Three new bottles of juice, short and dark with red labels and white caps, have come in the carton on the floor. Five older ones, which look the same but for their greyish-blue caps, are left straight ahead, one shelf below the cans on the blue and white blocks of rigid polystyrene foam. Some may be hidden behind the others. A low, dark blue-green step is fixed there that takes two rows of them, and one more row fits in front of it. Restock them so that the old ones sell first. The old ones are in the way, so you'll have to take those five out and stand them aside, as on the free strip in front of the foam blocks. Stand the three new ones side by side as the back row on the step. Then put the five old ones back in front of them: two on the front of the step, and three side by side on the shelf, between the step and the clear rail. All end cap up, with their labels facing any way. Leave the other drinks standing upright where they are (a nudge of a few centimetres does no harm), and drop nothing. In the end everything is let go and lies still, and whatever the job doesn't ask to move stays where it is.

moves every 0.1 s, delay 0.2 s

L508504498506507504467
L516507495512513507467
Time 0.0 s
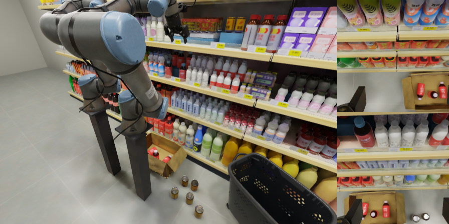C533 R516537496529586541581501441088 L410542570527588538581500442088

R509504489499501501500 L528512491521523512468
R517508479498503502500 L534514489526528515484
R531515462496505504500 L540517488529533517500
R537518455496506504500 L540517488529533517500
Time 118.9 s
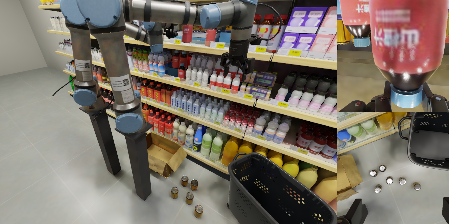C533 R577566421514599510557500417088 L532506530576494564436500576033

L466561524500496500490
L467563524500496500490
L466563524500496500490
L466562525500496500490
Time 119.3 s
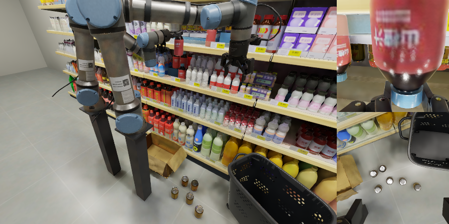C533 R577566421514599510557500417088 L520525537573493567432500574033

L466562524500496500490
L466562524500496500490
L471559527500496500490
L476556530500496500490
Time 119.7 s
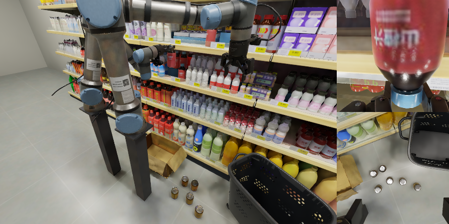C533 R577566421514599510557500417088 L506551547569493572428500570033

L496541537500497500490
L511529542500498500490
L527511544
L531506542
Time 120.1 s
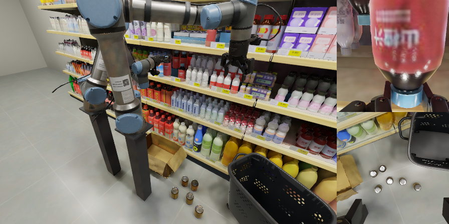C533 R577566421514599510557500417088 L499569556566493575425500566033

L534500539
L534500539500499500490
L524508528
L516516518
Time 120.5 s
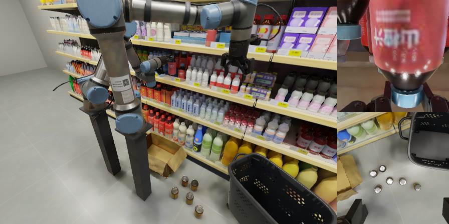C533 R577566421514599510557500417088 L512572574566493575425500566033

L505526507
L503528503
L499529500
L500527500
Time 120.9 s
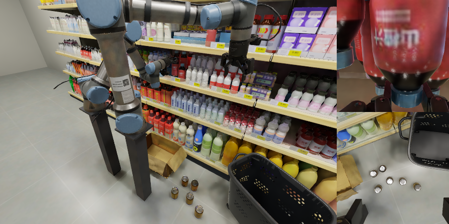C533 R577566421514599510557500417088 L517578580565493576424500565033

L500515500
L500505500
hold
hold
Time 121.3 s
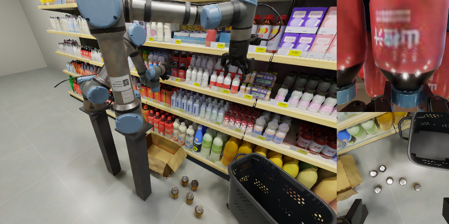C533 R577566421514599510557500417088 L517586580565493576424501565033

L500500500500500500522
L500500500500500500522
L490500489500500500522
L481500477500500500515
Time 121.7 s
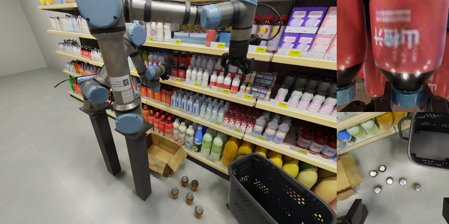C533 R577566421514599510557500417088 L517586580565493576424501565036

L468499462
L464498456
L464494452500501500500
L468490451
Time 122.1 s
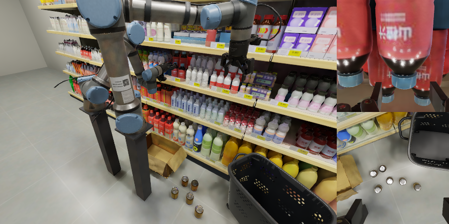C533 R577566421514599510557500417088 L509586571565493576424501565055

L487476455501503500500
L502466458501503500500
L523453465501505500500
L532448468500505500500
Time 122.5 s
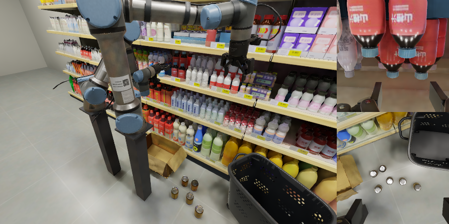C533 R577566421514599510557500417088 L500583556566494575425500566055

L538443472500505500500
L538443471500505500500
L538444471500505500500
L539444471500505499500
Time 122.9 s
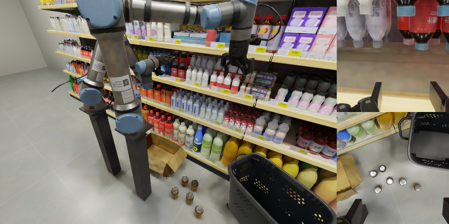C533 R577566421514599510557500417088 L512563543571494570430500571055

L538444471500504499500
L538444472500505499500
L538444472500505500500
L538444472501505500500
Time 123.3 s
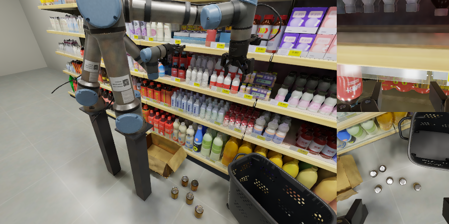C533 R577566421514599510557500417088 L526542533575493566434500575055

L539444472501504500500
L539445473500504500500
L543453486
L546463498500500500500
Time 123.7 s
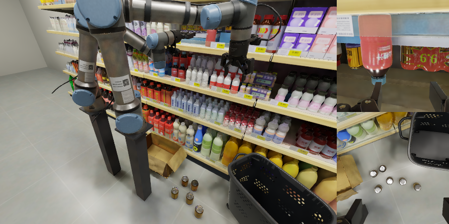C533 R577566421514599510557500417088 L538525524578493562438500579055

L540481510500498500500
L530492512500497500500
L515500509
L506500504
